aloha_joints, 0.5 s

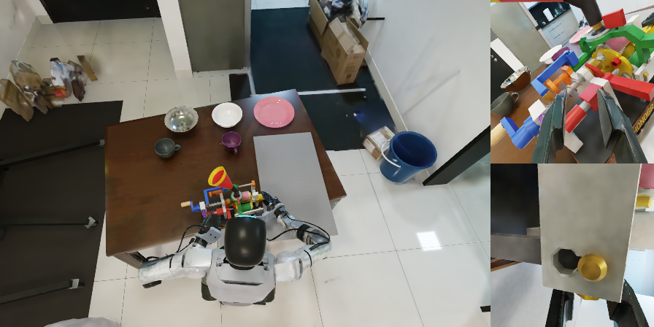R joints -42 -56 78 8 -21 3 -20, 350 -66 75, 75 61 -24, 25 7 97, 27. L joints 11 58 -52 -23 1 -16 45, 222 127 131, 93 -35 -2, -31 -81 -50, 30. Camera -181 -16 1235, 51 3 -86, 7 -100 0
[0.188, 1.021, -0.909, -0.406, 0.016, -0.281, 0.791, 0.38, -0.740, -0.972, 1.363, 0.132, -0.362, 0.050, -0.355, 0.33]

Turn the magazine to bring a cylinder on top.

[0.188, 1.021, -0.909, -0.406, 0.016, -0.281, 0.791, 0.38, -0.676, -0.848, 1.376, 0.358, -0.500, 0.016, -0.684, 0.20]
